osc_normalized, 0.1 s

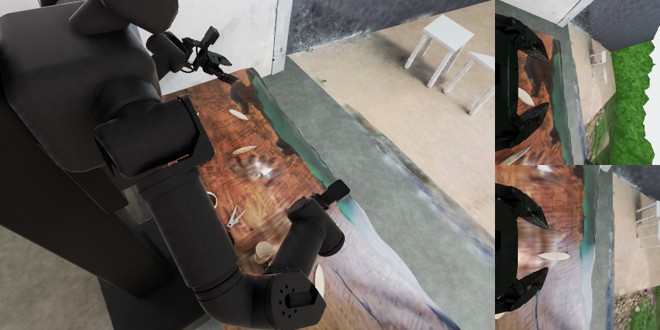R 394 -341 64, 46 1 -89, -2 -100 -3, 95. L 483 337 185, 78 -21 -58, -27 -96 -1, 95. Camera -21 -528 960, 30 47 -83, 84 -54 0

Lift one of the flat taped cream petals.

[-0.014, -0.013, -0.006, -0.002, 0.015, -0.007, -1.00, 0.000, 0.000, 0.000, 0.000, 0.000, 0.000, -1.00]
